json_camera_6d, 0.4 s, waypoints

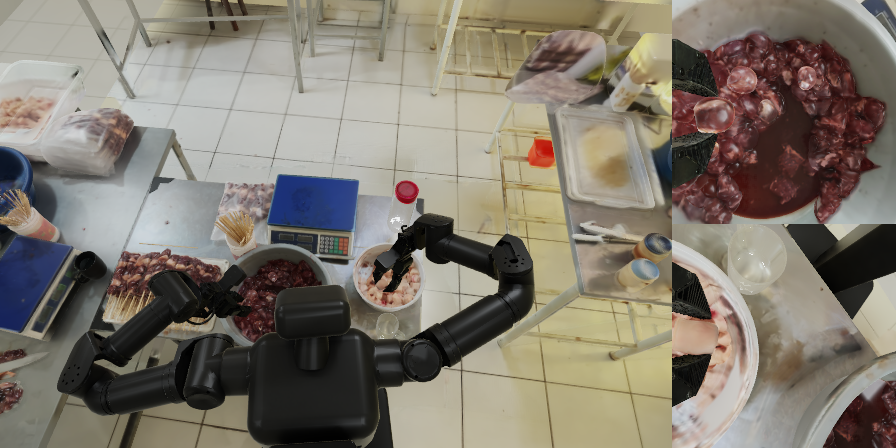R 155 211 1376, -30 70 65, -67 -64 38, 31. L -301 267 1341, 31 23 92, 67 64 -38, 31. Camera 1427, -1 -51 -86
{"right": {"position": [0.155, 0.211, 1.376], "rotation": [-0.678, 0.324, -0.660, -0.673, -0.636, 0.378], "gripper": 0.031}, "left": {"position": [-0.301, 0.267, 1.341], "rotation": [0.676, -0.735, -0.040, 0.670, 0.637, -0.381], "gripper": 0.031}}

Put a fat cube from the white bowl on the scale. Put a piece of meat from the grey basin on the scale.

{"right": {"position": [0.128, 0.133, 1.410], "rotation": [-0.855, 0.062, -0.515, -0.341, -0.816, 0.468], "gripper": 0.028}, "left": {"position": [-0.223, 0.169, 1.385], "rotation": [0.466, -0.884, 0.029, 0.858, 0.444, -0.259], "gripper": 0.029}}
